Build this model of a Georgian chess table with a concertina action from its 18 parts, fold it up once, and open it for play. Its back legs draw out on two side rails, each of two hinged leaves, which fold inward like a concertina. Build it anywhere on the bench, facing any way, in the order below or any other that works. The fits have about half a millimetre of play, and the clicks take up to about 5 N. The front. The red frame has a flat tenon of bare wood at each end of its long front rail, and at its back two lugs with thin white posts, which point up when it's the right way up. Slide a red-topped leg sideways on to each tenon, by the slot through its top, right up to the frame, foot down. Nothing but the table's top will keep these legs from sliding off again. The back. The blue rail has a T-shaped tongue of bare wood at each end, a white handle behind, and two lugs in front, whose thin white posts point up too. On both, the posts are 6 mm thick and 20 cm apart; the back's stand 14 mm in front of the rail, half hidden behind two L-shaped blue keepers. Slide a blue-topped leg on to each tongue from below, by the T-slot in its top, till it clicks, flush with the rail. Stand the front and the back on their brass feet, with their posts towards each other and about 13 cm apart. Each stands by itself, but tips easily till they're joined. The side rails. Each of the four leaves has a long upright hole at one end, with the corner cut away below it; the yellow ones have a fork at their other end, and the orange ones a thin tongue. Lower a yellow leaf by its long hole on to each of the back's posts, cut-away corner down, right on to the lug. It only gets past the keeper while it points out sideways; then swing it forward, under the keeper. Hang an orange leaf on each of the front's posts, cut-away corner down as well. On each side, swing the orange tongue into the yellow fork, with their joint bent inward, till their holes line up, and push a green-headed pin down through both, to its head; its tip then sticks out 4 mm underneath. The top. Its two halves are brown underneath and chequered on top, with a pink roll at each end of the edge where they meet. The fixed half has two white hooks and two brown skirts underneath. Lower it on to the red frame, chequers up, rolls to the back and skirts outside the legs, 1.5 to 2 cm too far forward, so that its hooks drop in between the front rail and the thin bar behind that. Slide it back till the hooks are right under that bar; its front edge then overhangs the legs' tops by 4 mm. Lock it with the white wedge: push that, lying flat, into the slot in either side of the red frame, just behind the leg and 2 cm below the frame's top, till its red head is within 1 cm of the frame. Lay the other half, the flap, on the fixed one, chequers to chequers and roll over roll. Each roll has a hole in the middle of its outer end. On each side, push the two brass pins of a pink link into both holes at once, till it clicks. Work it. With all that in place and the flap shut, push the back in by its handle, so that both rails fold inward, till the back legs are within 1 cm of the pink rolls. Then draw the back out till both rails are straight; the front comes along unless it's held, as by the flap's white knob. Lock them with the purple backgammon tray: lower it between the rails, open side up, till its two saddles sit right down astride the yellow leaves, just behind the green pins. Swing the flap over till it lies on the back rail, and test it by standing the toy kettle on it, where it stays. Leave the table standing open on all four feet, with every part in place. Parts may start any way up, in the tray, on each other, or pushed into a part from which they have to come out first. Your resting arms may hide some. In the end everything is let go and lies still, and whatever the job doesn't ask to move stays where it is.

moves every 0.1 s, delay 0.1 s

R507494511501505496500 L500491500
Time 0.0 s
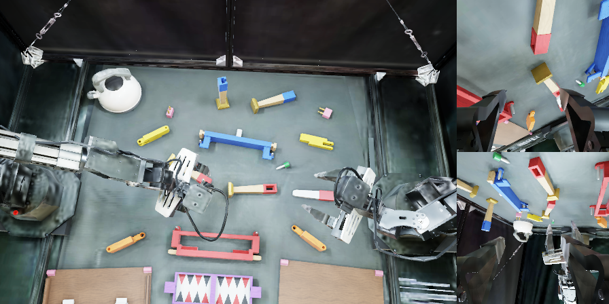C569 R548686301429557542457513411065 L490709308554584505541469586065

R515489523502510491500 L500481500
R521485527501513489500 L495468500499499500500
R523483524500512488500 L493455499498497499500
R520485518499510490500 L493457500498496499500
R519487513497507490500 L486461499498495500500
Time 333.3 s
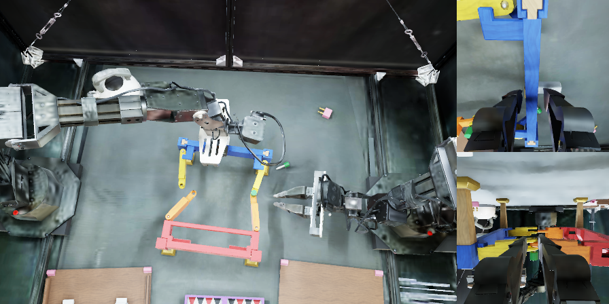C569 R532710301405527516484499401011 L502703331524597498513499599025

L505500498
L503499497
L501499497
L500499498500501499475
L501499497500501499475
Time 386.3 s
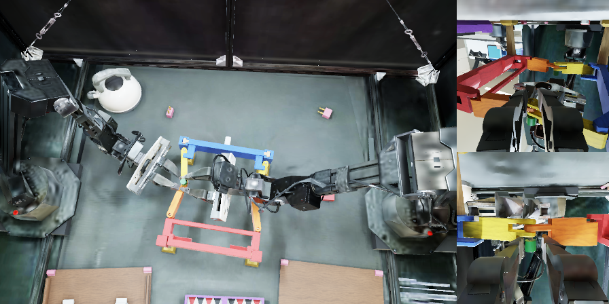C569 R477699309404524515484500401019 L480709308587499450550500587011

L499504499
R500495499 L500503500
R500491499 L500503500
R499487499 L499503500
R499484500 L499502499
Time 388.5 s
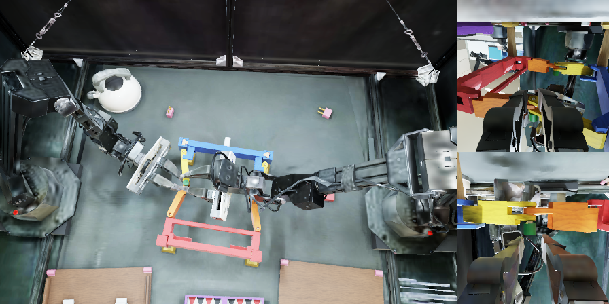C569 R477695308404523515485500401019 L480710308586499450550500586011

R500501500500500499481
R500501500500500500492
hold
hold
hold
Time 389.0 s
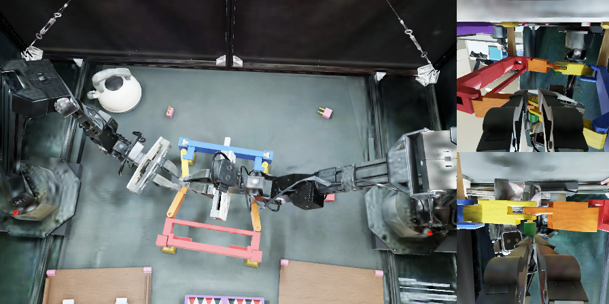C569 R477695308404523515485501401000 L480710308586499450550500586011

R500504500
R500507500
R501510500
R501513500
R501514500
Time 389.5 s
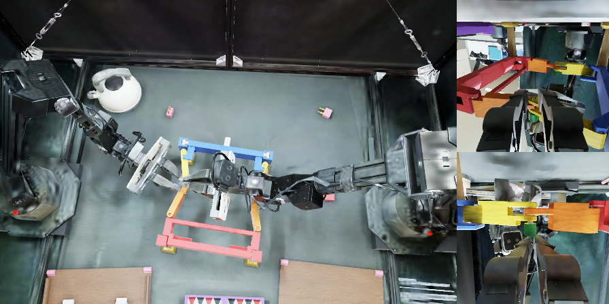C569 R476695309404522515484501401000 L480710308586499450550500586011

R502515500
R502512500
R502511500
R503510500
R503510500
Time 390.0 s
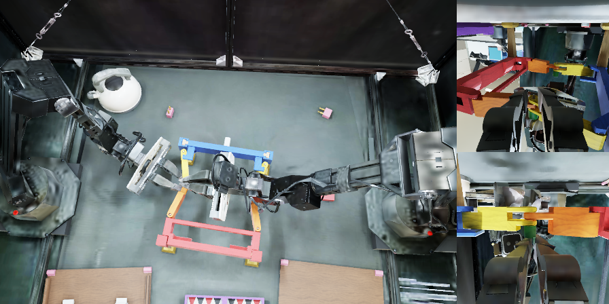C569 R476697309404522515485501401000 L480710308587500450550501587011

R503509500
R503510500
R503510500
R502508500
R503507500
R503506500
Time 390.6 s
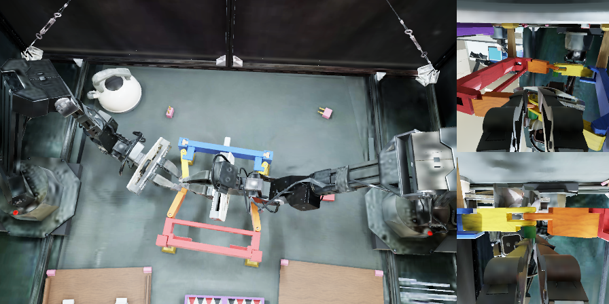C569 R476697308404522515485501401000 L479710308587500450550501587011

R502506500
R501504500
R502504500
R501503500
R501503500
R501503500
R501503500
R501503501
R501503500
R501503500
R501503500
R501503500
R501503500
R501499500 L500503500
R501495500 L500507500
R501491500 L501510499
R501488500 L501513500
R500482500 L493513505
R499476500 L484511509
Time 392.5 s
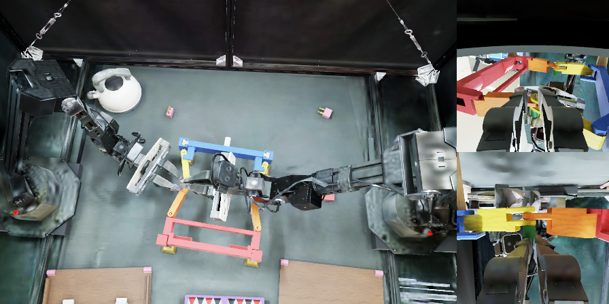C569 R477698308404525515484500401000 L479711308586497450550500586011

R498470500 L474502512503500501500
R497463500501499504500 L467494511505502500500
R496464500501499505500 L471492506504503500500
R495469500502500505500 L482484495507504499535
R494474501502500505500 L490477483509506498535
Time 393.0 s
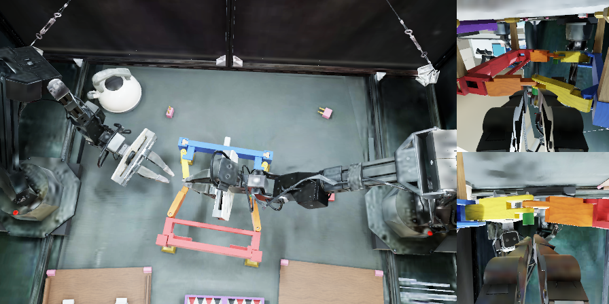C569 R478694308405529514485500401000 L470707313586496448551494586017

R493476501501500506500 L493472476511508497523
R493475501501500507500 L495483481508506499505
R493475500502499507500 L494485479508506500500
R493475500501500506500 L493483476509506499500
R494480501501500505500 L491479471510507498500
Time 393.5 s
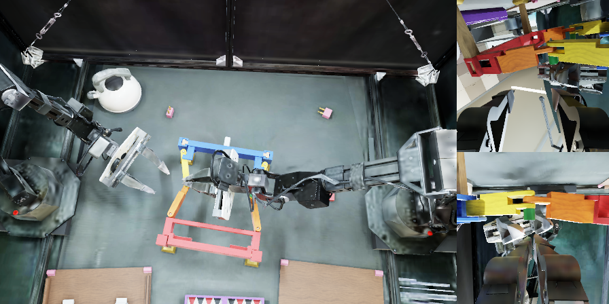C569 R478692308405528515485501401000 L466694306580497440558477578045

R496487501500500503500 L494488479507505500500
R498494501 L494497475506507503500
R499496500 L493503468506511505500
R499498501 L492503463507512505500
L490507461507513507500
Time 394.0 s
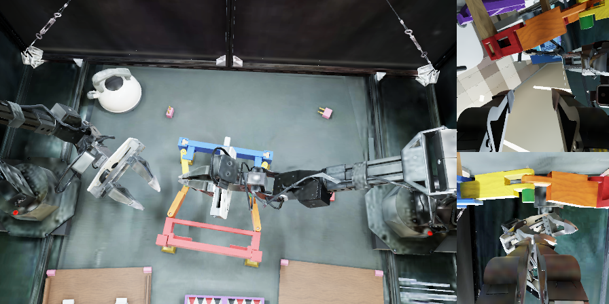C569 R477688308404524515485500401000 L463687294571501430566466567045

L489511461507514508500
L491513466506512508500
L489513467507512508500
L487514466508512508500
L487513469508511507500
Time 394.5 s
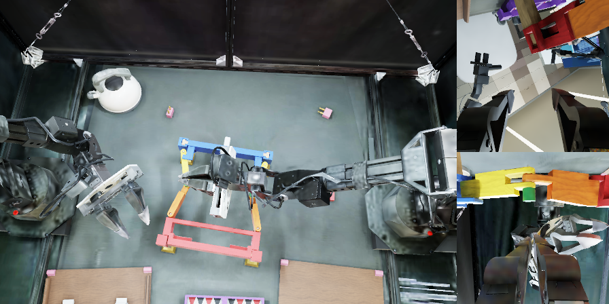C569 R477688308404524515485500401000 L457688277555513417580464548045

L486513470509512507500
L483513469510512507500
L485512472510511505500
L486515472510511506500
L486520472511511508500
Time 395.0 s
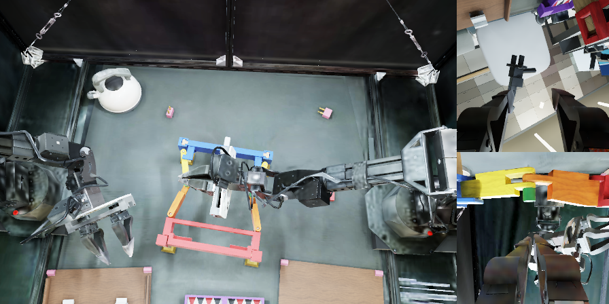C569 R477688308404524515485501401000 L448691263536527411590465526045

L491518478509509507500
L498527484507507511500
L504533490506504514500
L506535492506503515500
L506531494505502512500
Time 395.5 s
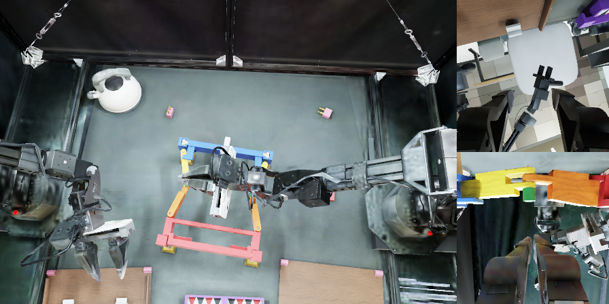C569 R477688308404524515485501401000 L442700255518539410597476509045

L506528496504501510500
L506525497504500509500
L506521498503499507500
L505518499503499506500
L505516499503499505500
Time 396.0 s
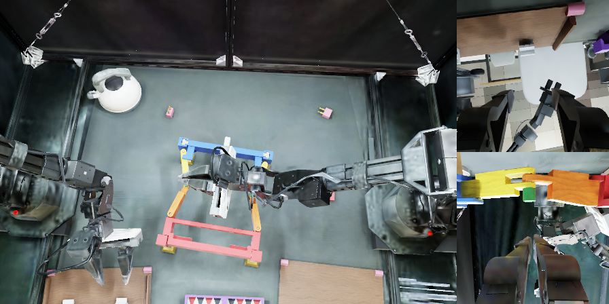C569 R477688308404524515485500401000 L442709252510544411599487505045

L506515499503499505500
L506515499503500504500
L505515499503500505500
L505513500503499504500
L504511500503499503500
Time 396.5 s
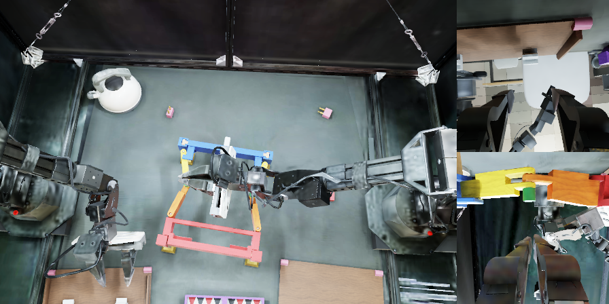C569 R477688308404524515485500401000 L442712252506546411600492503045

L504509501502499502500
L505507501
L505507501
L505506501
L505506501
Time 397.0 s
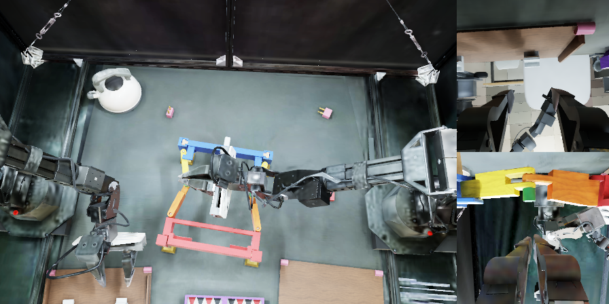C569 R477688308404524515485500401000 L442713251506546411600494503045

L504504501
L503503500
L502502500
hold
hold
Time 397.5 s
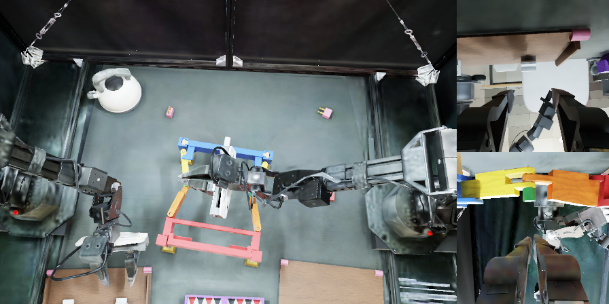C569 R477688308404524515485500401000 L443715252506547412600494504045

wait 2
L498507497501501502500
L496515493502502504500
L497519486502502505500
L500518483501501503500
L500515483
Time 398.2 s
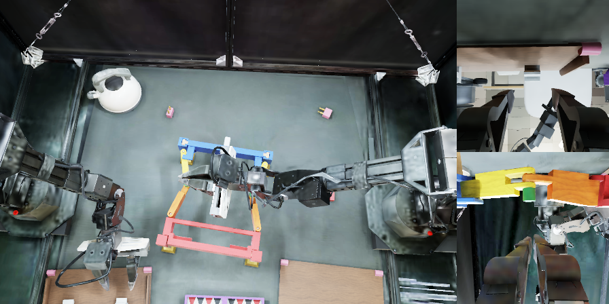C569 R477688308404524515485500401000 L442720249503549413600499503045

L501512488500500501500
L501509490
L501506491
L501504491
L500503493
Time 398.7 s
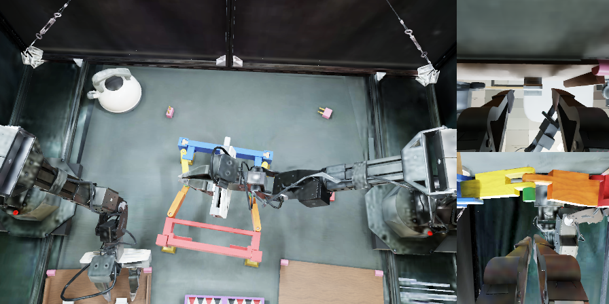C569 R477688308404524515485500401000 L442724243502550413600502503045

L500503494
L500504494
L501504493
L500502495
L500501497
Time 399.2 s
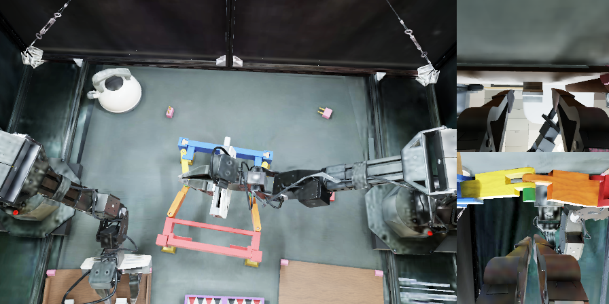C569 R477688308404524515485500401000 L442726240502550413600502503045

hold
L500500500500501499460
L500499500500501499460
L500499500500501499467
L499500500500500499477
